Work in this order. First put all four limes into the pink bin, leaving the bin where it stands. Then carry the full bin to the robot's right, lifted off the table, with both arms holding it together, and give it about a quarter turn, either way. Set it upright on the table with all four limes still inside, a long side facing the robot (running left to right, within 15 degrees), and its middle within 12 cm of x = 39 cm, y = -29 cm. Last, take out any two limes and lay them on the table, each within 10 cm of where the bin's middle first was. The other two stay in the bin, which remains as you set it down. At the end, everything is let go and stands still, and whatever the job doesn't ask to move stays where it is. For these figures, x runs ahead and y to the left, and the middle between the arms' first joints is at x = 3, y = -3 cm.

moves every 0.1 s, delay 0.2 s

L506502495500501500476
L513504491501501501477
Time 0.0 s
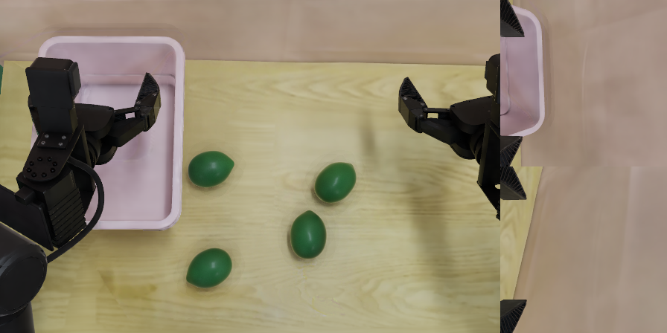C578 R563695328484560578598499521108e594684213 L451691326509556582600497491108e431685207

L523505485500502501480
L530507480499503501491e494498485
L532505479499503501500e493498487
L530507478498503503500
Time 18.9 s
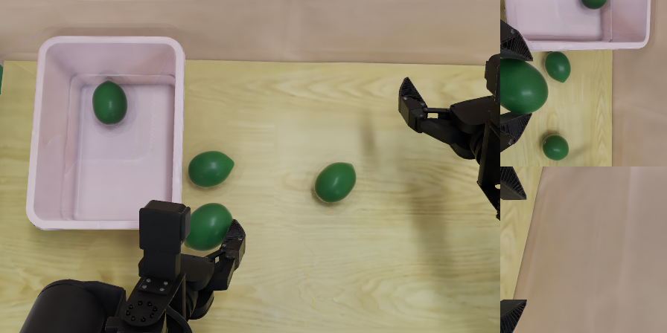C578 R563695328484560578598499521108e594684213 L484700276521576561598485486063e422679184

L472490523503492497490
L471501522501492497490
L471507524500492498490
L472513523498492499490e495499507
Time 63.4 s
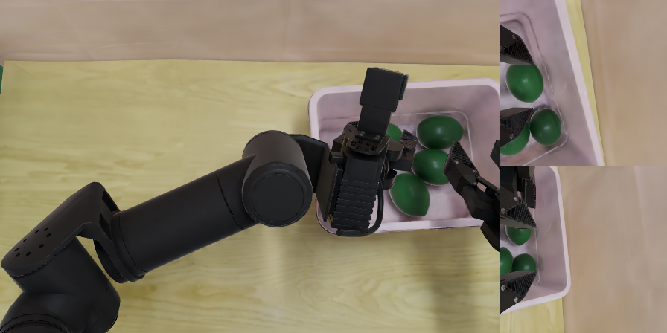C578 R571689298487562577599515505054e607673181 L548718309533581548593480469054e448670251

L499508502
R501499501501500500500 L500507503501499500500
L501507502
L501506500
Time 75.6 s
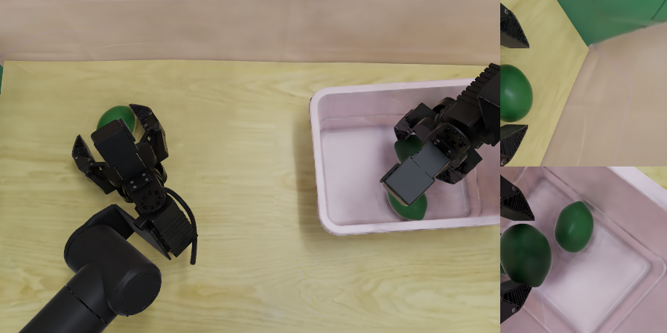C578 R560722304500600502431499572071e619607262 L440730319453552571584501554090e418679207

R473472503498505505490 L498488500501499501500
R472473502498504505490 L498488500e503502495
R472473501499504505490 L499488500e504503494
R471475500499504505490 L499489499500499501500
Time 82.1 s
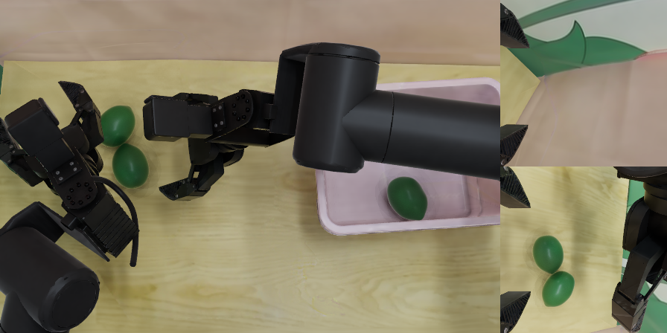C578 R463714300437578497491497600095e580643275 L422699316448547571582503558090e427683193

hold
hold
hold
hold
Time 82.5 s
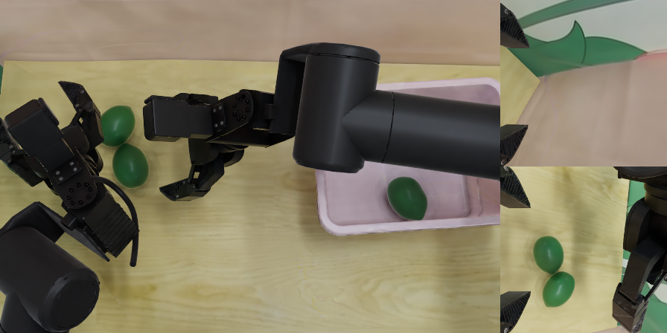C578 R463714300437578496491497600095e580643275 L422699316448547571582503558090e427683193

hold
hold
hold
hold
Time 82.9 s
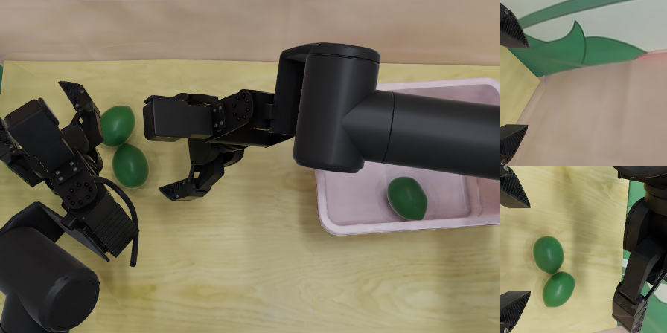C578 R463714300437578496491497600095e580643275 L422699316448547571582503558090e427683193

done
